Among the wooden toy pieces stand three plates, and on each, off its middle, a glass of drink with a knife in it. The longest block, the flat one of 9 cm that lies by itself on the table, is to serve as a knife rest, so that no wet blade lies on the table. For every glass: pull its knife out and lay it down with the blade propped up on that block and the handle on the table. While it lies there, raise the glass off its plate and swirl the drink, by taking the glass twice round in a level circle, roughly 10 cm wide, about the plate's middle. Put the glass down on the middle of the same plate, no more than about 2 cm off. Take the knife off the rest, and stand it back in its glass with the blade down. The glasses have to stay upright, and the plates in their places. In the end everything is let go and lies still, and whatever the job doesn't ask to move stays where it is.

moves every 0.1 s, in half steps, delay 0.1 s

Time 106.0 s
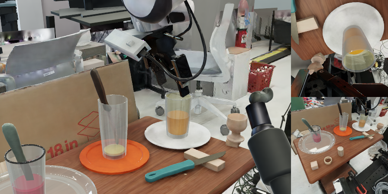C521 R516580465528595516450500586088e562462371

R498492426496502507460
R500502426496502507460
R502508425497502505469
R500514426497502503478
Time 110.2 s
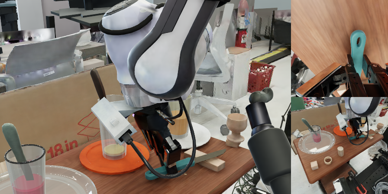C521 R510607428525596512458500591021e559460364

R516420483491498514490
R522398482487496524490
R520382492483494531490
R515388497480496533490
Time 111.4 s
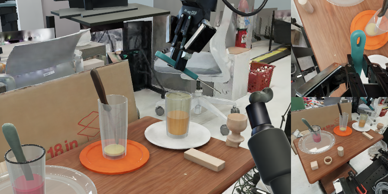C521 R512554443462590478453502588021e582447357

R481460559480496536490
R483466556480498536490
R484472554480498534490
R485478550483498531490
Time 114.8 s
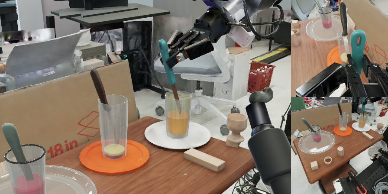C521 R509564467425547454449503586020e584477394

R503526505
R503530505
R503528505
R503516505
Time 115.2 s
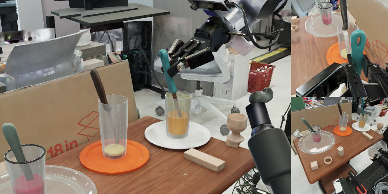C521 R510569467425547454449503586020e584479395

R501516504
R502518502
R501520504
R503518505
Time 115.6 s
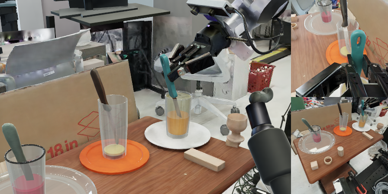C521 R510572468425547454449503586020e584481396

R501510504
R502506502
hold
hold
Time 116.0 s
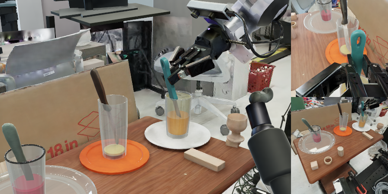C521 R511573468425548454449503586020e584482397

R500502502500500500524
R500504500500500500524
R500502500500500500524
R500502500500500500515
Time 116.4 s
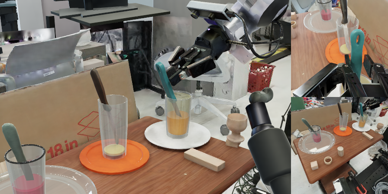C521 R511573468425548454449503586038e584482397

R505492503500500500506
R511484507
R526460514498500500540
R535442518498500500540
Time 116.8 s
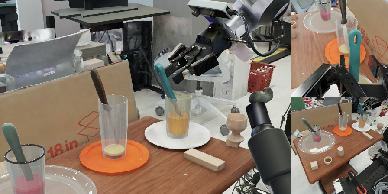C521 R512570470425548454449503586047e585481397

R535424518500500500540
R528420512500498500532
R515434505498498498523
R508450502498500498514
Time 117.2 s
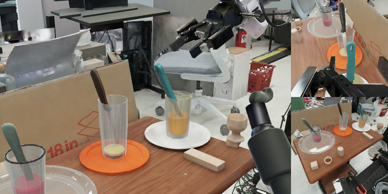C521 R518554473425548454449503586082e588478395

R502480498500500500505
R503494497
R503502497
hold
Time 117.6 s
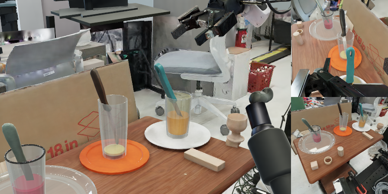C521 R518552473425548454449503586088e588477394

hold
hold
hold
hold
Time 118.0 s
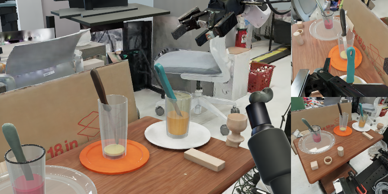C521 R518552473425548454449503586088e588477394

hold
hold
hold
hold
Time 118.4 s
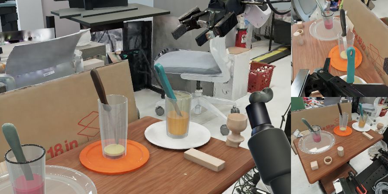C521 R519552473425548454449503586088e588477394

hold
hold
hold
hold
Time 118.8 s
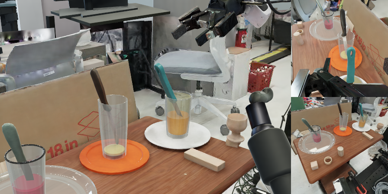C521 R519552473425548454449503586088e588477394

done
